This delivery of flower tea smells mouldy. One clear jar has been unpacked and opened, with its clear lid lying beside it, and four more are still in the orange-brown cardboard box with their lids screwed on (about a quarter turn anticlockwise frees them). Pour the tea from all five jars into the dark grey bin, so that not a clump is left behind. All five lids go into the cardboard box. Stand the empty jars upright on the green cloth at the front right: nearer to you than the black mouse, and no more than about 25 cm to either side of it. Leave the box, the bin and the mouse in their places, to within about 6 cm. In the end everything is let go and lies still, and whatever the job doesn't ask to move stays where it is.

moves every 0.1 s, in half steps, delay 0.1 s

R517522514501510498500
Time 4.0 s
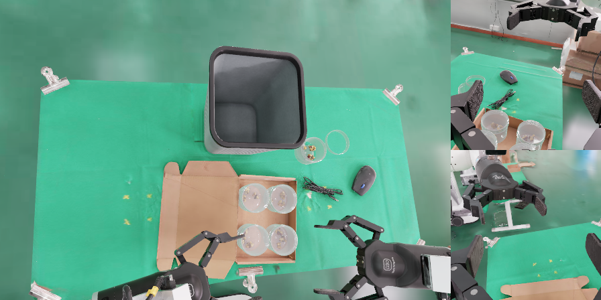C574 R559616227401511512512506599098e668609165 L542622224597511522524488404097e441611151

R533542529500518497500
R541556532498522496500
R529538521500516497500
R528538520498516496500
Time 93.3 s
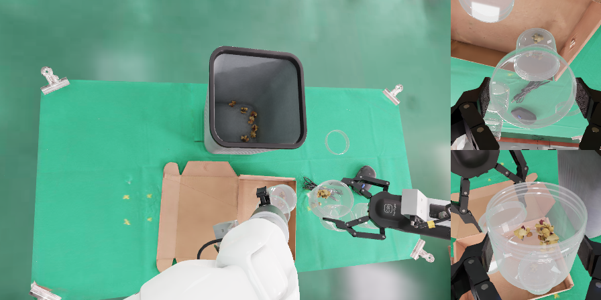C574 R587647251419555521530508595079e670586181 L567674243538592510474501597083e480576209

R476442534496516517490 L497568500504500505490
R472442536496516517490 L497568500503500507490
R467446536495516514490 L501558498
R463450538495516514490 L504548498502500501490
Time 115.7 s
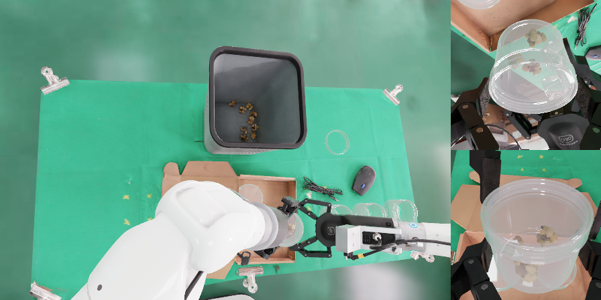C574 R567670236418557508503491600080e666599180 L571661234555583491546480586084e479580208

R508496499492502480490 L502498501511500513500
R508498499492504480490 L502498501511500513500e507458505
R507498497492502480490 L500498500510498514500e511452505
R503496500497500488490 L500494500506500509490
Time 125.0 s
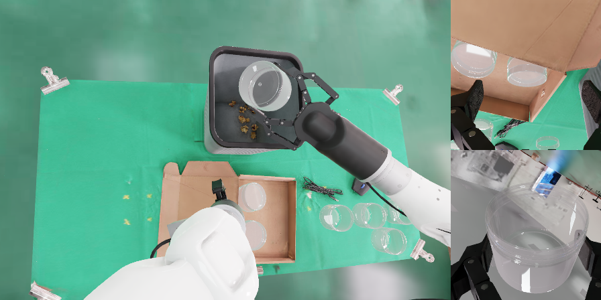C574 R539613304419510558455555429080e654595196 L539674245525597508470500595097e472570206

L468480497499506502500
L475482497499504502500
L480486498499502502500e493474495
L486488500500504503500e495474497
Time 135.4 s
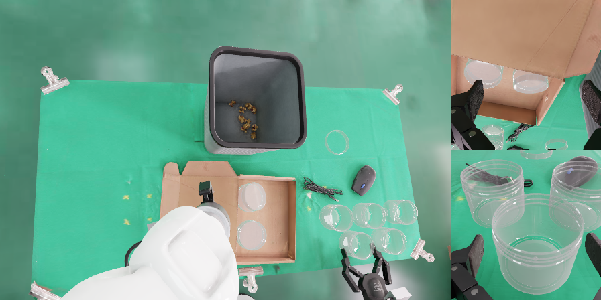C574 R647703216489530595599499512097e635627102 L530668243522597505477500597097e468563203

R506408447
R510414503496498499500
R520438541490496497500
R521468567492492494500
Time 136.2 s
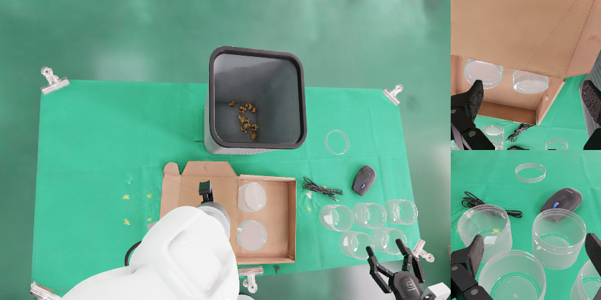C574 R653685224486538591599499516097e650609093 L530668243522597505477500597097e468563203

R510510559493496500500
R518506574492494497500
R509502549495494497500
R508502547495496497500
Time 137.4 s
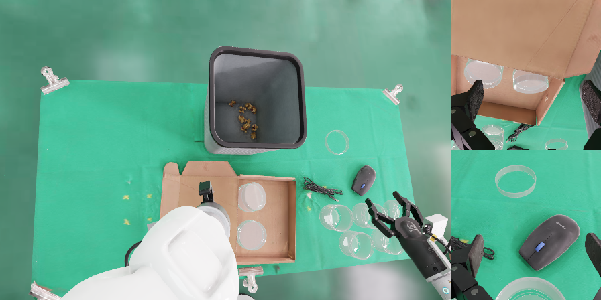C574 R659689258483553583598499520097e674601126 L530668243522597505477500597097e468563203

R506504561487504498500
R509490583487502493500
R507482559495500494500
R509480560492504494500
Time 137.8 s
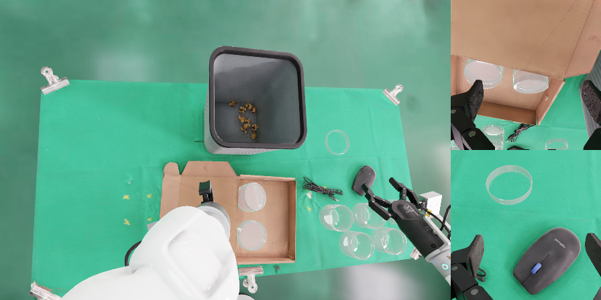C574 R659691268485560579598500519097e679594142 L530668243522597505477500597097e468563203

R496496564485508497500
R494486587482508494500e490400662
R515472579487510493500e489412629
R513472588481518492500e463382668
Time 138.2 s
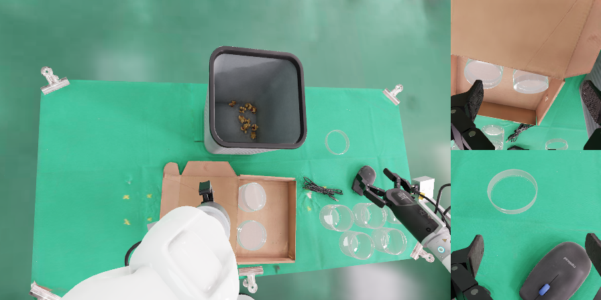C574 R654694275485566574598502518097e679587157 L530668243522597505477500597097e468563203

R511468601475524490500e428356704
R511462599476522485500e413356701
R519448604474528481500e376338711
R535434606476532478500e347334700
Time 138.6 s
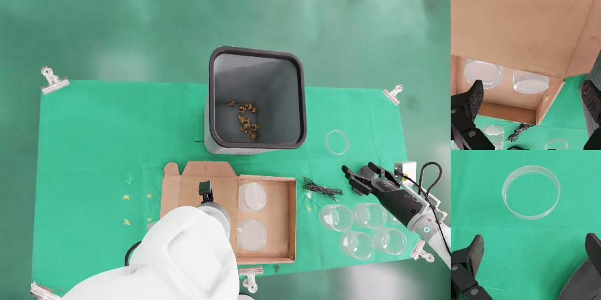C574 R645699280486575565599508512097e672577178 L530668243522597505477500597097e468563203

R538426601480530476500e331348674
R539422587492522480500e367388614
R506438568497510488500e391432570
R477484528492506497500
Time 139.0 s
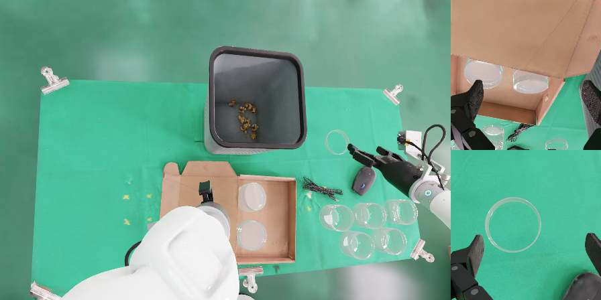C574 R649691294503582557600500494097e650558204 L530668243522597505477500597097e468563203

R472502512490502497500
R476500513494504498500
R482498512496504499500
R483502507494506501500
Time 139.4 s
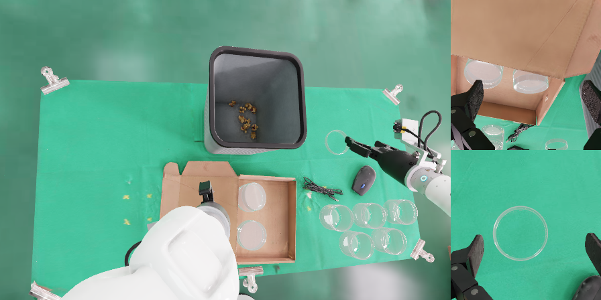C574 R646690297506585553599499490097e636554211 L530668243522597505477500597097e468563203

R489502509494504498500
R487504505492500494500
R490504503493496495500
R496504499498496496500
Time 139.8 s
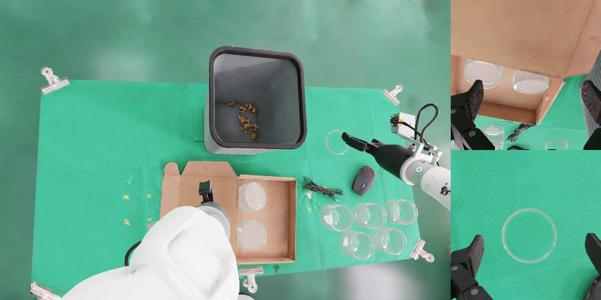C574 R643689299508586550599499485097e631554213 L530668243522597505477500597097e468563203

R501506496
R499504494
hold
hold
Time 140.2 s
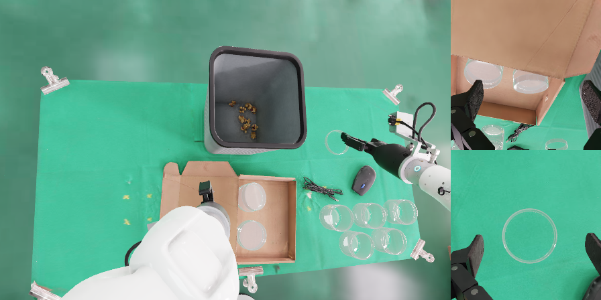C574 R643690299509587549599498486097e630555213 L530668243522597505477500597097e468563203

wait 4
R501530508
R503558517
R500576510
R498574503
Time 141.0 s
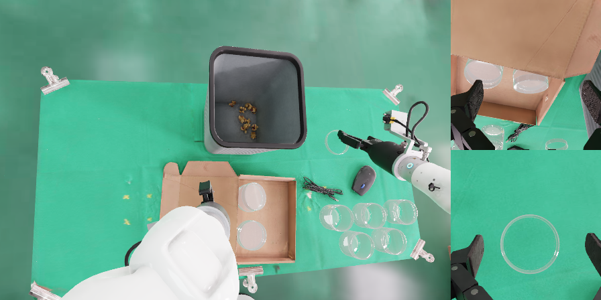C574 R643696302509586550599498486097e630562214 L530668243522597505477500597097e468563203

R499568504
R498558499e511564495
R499550494e512552494
R505542493
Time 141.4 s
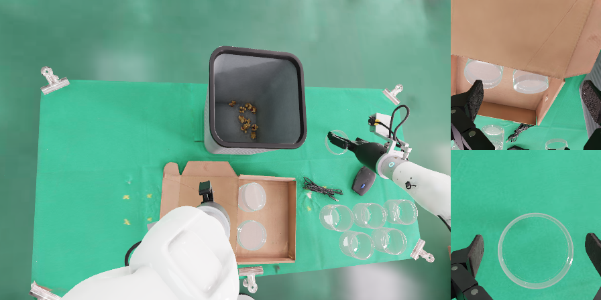C574 R642707303508586550599499486097e630575214 L530668243522597505477500597097e468563203

R506540495
R503528492
R499514494
R498504499499500502469
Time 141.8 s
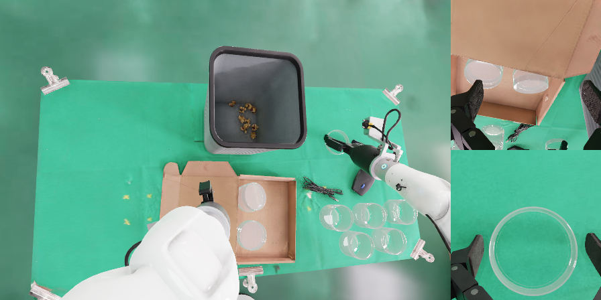C574 R643713303509587549599498486097e631581213 L530668243522597505477500597097e468563203

R500502500499500502469
R502502497500500500477
R503506492498500499487
R503504495498500499487
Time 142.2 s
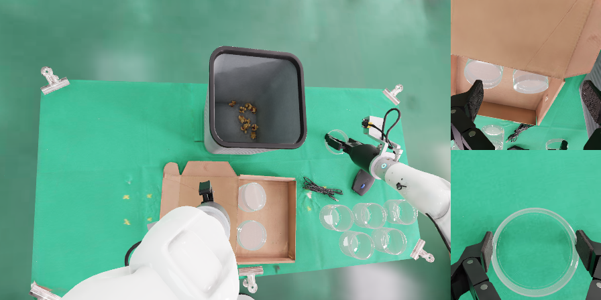C574 R643713303508587549599498486081e631582213 L530668243522597505477500597097e468563203

R502504497497500500487
R501504496
R501504496
R503504495
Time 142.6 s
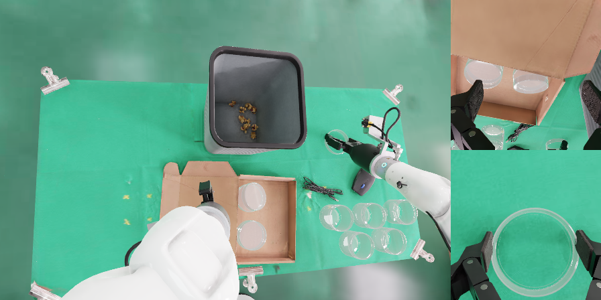C574 R643713303508587549599498487081e631581213 L530668243522597505477500597097e468563203

R503504495
R503486495
R503466495
R503442502
R504428508
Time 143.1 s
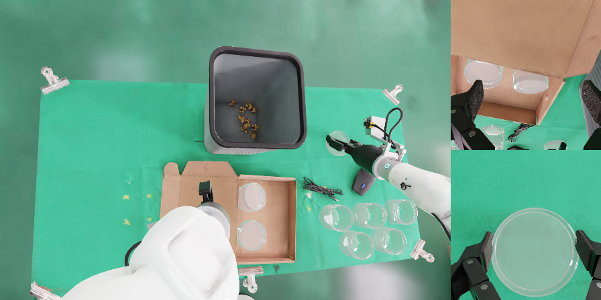C574 R643709302508588548599498486081e631576214 L530668243522597505477500597097e468563203

R504410505
R504394505
R504426508
R503472507e513480492
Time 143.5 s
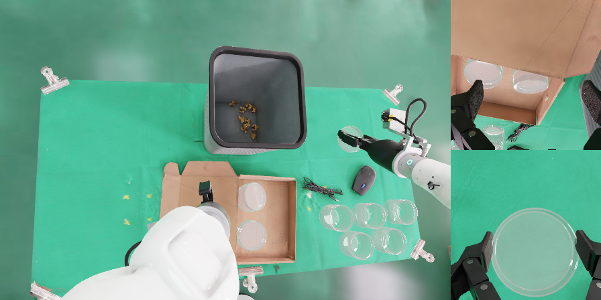C574 R643692303508587548599498487081e632562214 L530668243522597505477500597097e468563203

R505504493e512502497
R505506493
R503504495
R502502497
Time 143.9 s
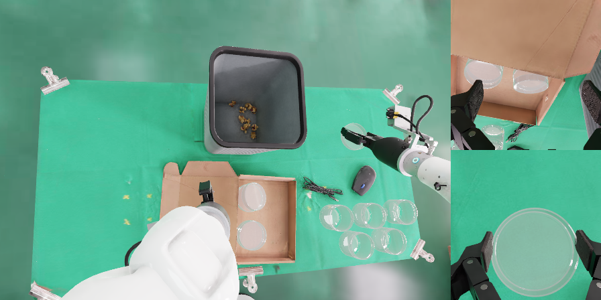C574 R643691303508587549599498487081e633559213 L530668243522597505477500597097e468563203

hold
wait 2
R479502478502488501490
R457502457500476500490
R460500456500476500490
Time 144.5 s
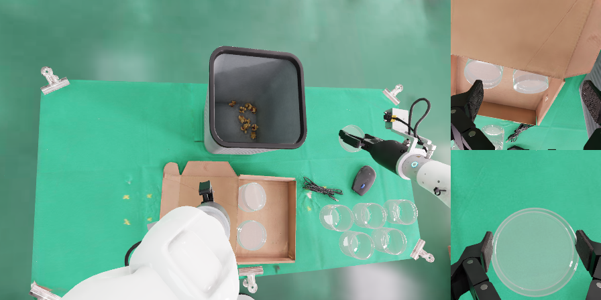C574 R640691299505587549600498493081e635558212 L530668243522597505477500597097e468563203

R460492466503476500490
R453494459502472501490
R459496461500476500490
R460496464502476501490
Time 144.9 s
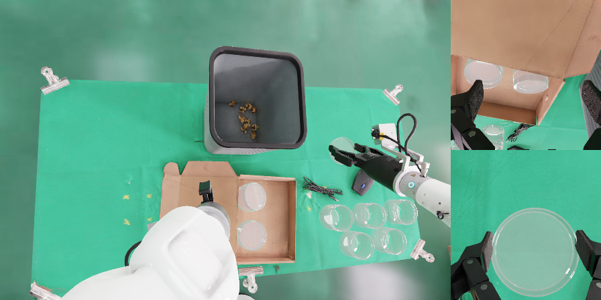C574 R631691290496587549599498511081e640553209 L530668243522597505477500597097e468563203

R451496458502470501490
R461498462499478502490
R462496463499476502490
R451496458498468503490
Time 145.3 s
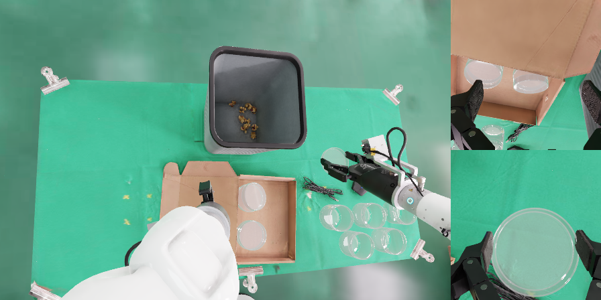C574 R622691282487587547596498530081e646552205 L530668243522597505477500597097e468563203

R468500465495480504490
R471502465496480502490
R457500457499468502490
R470502466498478503490e539528474
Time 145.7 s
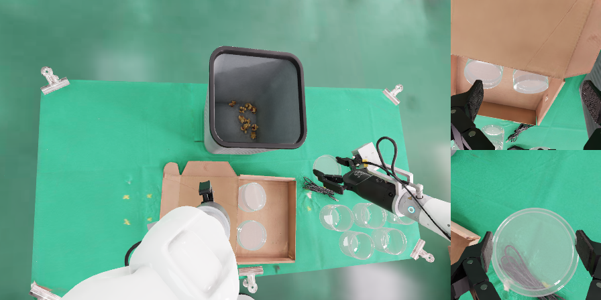C574 R613690275477588542588500548081e653554201 L530668243522597505477500597097e468563203

R472506463498480503490e536530474
R460504456499470502490
R472504463499478502490
R473504466499478502490
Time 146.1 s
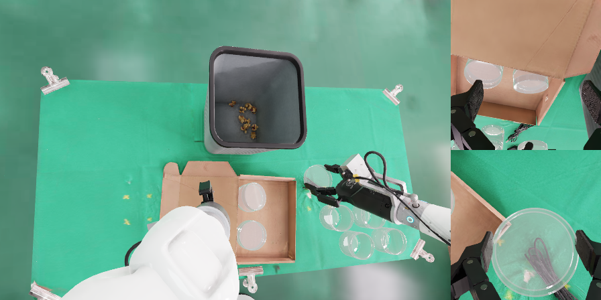C574 R606690268468587536577502564081e660559196 L530668243522597505477500597097e468563203

R460502456500468500490
R450502447499466502490
R450502447502464501490
R450502447502464501490
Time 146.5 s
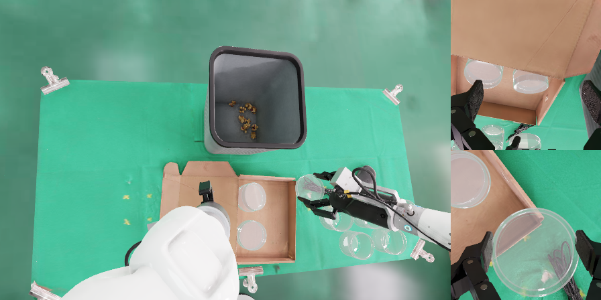C574 R597690259460587529560501580081e662563194 L530668243522597505477500597097e468563203

R451502448502464501490
R453502452503464500490
R455502453502462497490
R454502455501460498490
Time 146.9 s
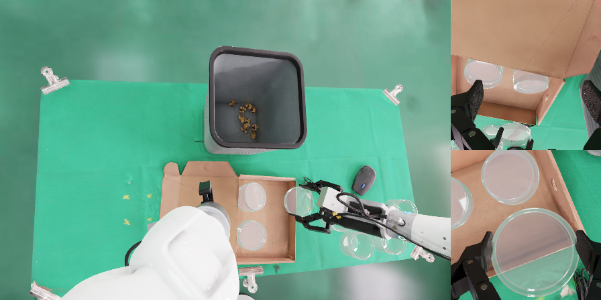C574 R588690249454587519537498593081e662566195 L530668243522597505477500597097e468563203

R456502459500462500490
R462520460497466500490
R464536462497468500490
R479558475497482500490
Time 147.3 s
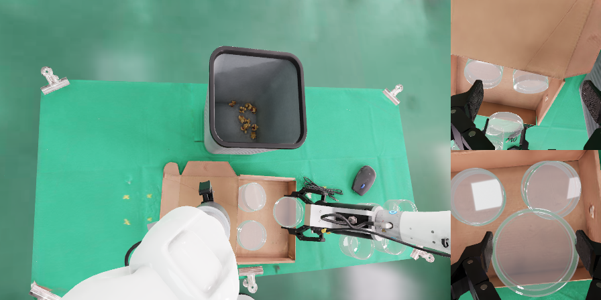C574 R580692242451587508510497599081e658570199 L530668243522597505477500597097e468563203

R489570487
R499566494
R496556495
R497550498
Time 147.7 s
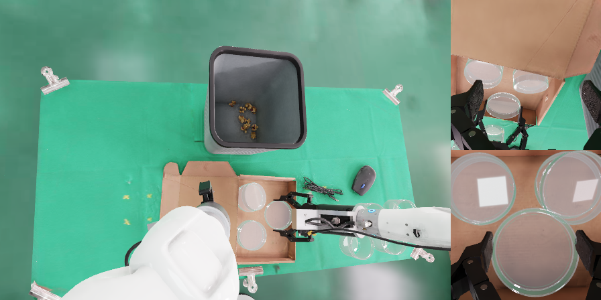C574 R579704240451587504505498600081e654579201 L530668243522597505477500597097e468563203

R497550498
R497530498
R497512498
R497500500500500500514
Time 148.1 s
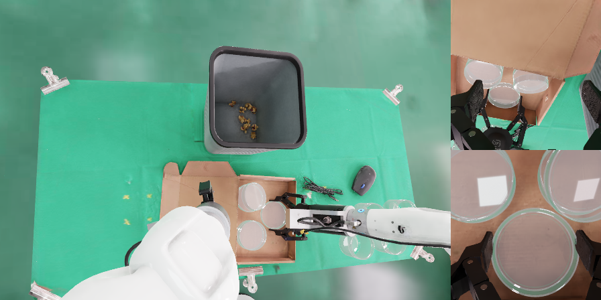C574 R579711239451587504505498600081e652584202 L530668243522597505477500597097e468563203

R498500499500500500511
R498500499500500500509e503508495
Re503508495
R502504497
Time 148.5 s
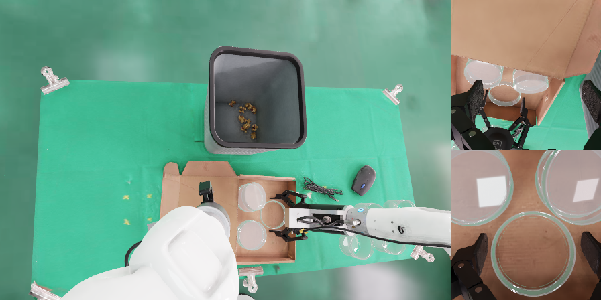C574 R578711240451587504505498600091e652585201 L530668243522597505477500597097e468563203

R502504494
hold
hold
hold
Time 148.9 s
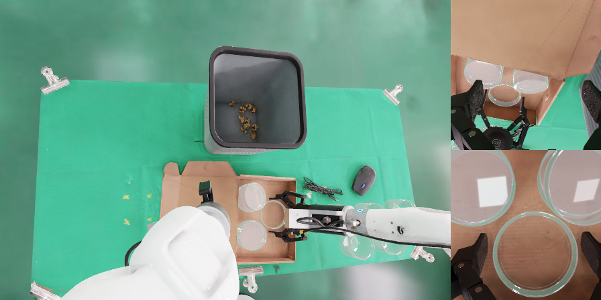C574 R578711239451587504505498600091e652585201 L530668243522597505477500597097e468563203

R503480500
R502458501
R503436507
R504426505
R510410503502500501507
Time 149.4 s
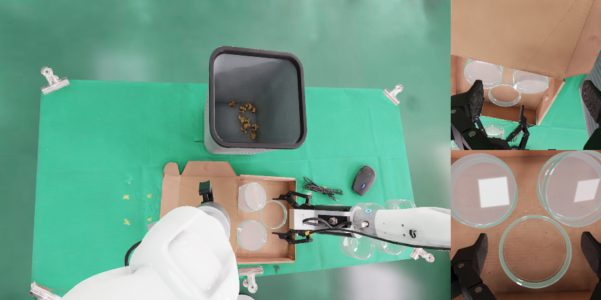C574 R578702239451587504506499600091e655579201 L530668243522597505477500597097e468563203

R517398504503500500507
R528396505501500498506
R531396505
R519438504
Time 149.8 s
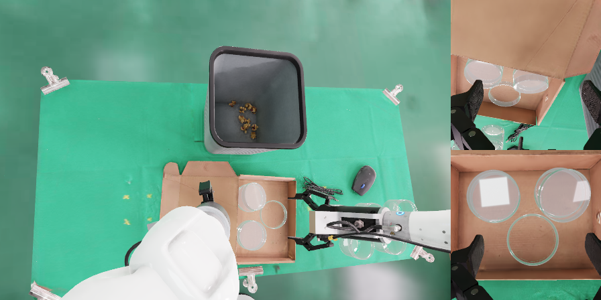C574 R582683239451587504505499600097e659567198 L530668243522597505477500597097e468563203

R504476505e510498490
Re505508496
R502502497
R502502497
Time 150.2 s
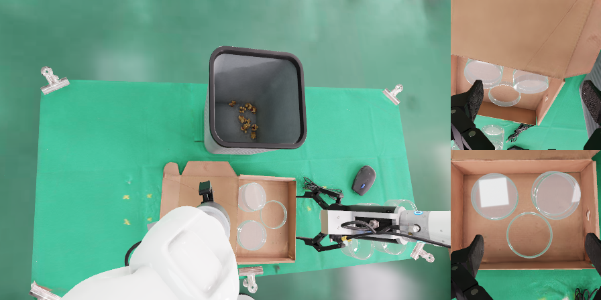C574 R583677239451587504505498600097e661564196 L530668243522597505477500597097e468563203

hold
hold
hold
hold
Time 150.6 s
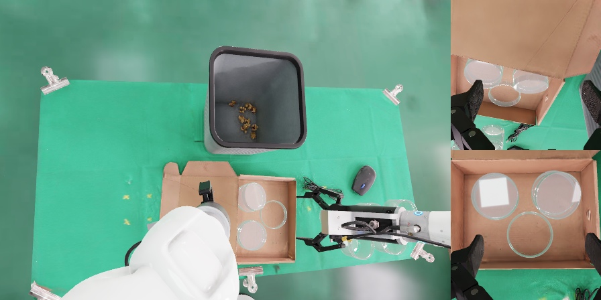C574 R583678239451587504505498600097e661564196 L530668243522597505477500597097e468563203

hold
hold
hold
hold
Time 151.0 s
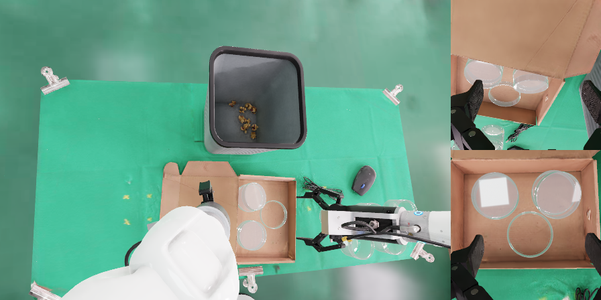C574 R583678239451587504505498600097e661565196 L530668243522597505477500597097e468563203

hold
hold
hold
hold
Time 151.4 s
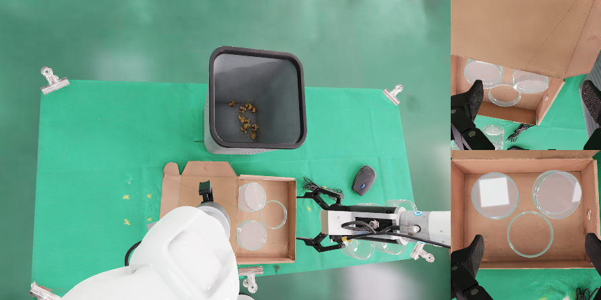C574 R583678239451587504505498600097e661565196 L530668243522597505477500597097e468563203

done
